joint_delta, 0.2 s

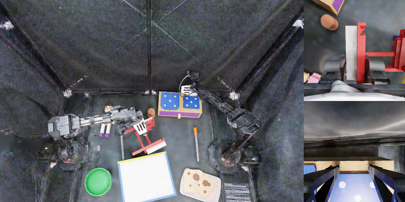R joints -56 6 16 -14 51 44, 378 -264 110, 33 -1 -94, -6 -100 -1, 49. L joints 17 11 -4 3 74 168, 133 38 181, 8 -15 -99, -89 -46 0, 29. Camera -231 -23 1260, 43 1 -90, 2 -100 0

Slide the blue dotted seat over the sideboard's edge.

R515478527494491509501 L500500500500500500471
